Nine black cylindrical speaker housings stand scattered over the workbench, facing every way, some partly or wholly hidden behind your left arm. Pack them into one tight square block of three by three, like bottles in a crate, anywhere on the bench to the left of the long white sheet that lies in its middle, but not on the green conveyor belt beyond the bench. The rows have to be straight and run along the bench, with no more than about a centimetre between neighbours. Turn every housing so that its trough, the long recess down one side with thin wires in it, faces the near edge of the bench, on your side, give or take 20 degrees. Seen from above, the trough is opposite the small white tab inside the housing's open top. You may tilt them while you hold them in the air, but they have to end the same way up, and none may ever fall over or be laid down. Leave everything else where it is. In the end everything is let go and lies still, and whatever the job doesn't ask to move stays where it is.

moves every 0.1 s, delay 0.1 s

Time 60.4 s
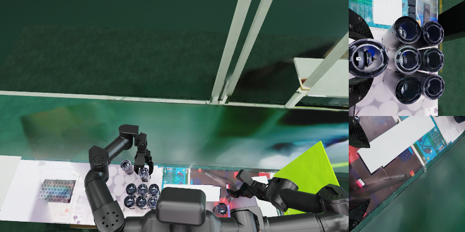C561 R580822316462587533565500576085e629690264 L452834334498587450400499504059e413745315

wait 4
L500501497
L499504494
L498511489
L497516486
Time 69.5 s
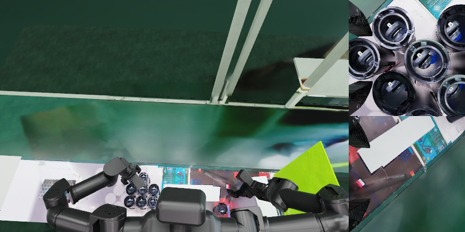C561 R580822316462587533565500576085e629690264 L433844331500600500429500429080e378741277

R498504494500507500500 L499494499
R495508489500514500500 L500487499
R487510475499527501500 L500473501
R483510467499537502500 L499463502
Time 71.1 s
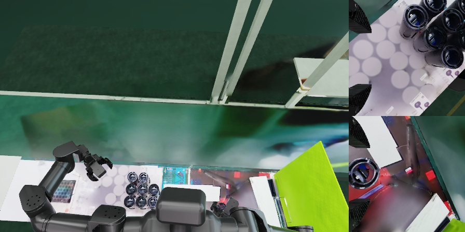C561 R567831285527587542584500446085e624745240 L396822331518597482429500429086e372725272

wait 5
R500508500
R500516500
R500525500
R500532500
R500525499
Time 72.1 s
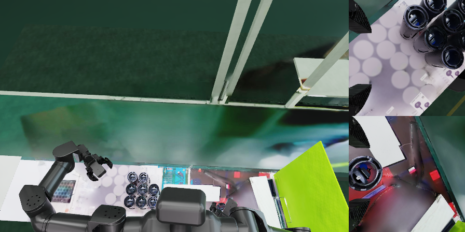C561 R566839285527587542584500446085e622748239 L396822331518597482429500429086e372725272

R501516499
R500507500e497502492
R500502500e498500493
hold
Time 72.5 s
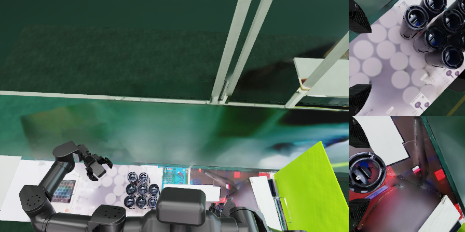C561 R567845284528587542584499446085e620751237 L396822331518597482429500429086e372725272

hold
hold
R499500501500500500466
R499499501500500500466
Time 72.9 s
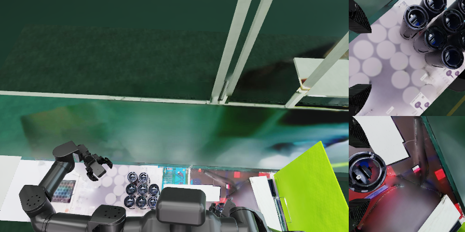C561 R567845284528587542584499446082e619751236 L396822331518597482429500429086e372725272

R500499501500500500474
R500499500500500500490
R500493501501500500491
R500486501501500500491
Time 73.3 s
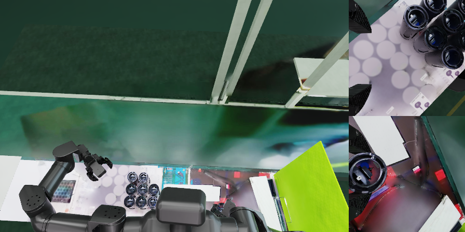C561 R566844284527587542584500446061e620751236 L396822331518597482429500429086e372725272

R494474503500494500492e509485499
R486465505500488500490e512480503
R470471515500475501490
R456482522500463501490
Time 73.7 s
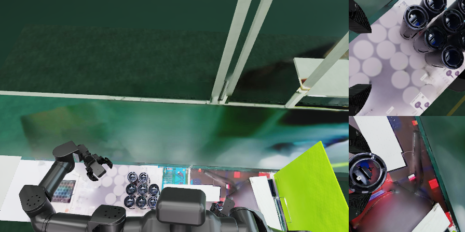C561 R561834286521587545591500459061e623746238 L396822331518597482429500429086e372725272

R451489531502457500490
R450494534502456500490
R452495539502456500490
R452493543503457500490
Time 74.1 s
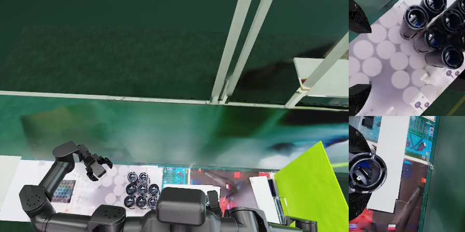C561 R540833294489588546598501522061e625745249 L396822331518597482429500429086e372725272

R451492545504457501490e483528537
R451494544504457501490e475532545
R452494544504458501490
R451494543504458501490
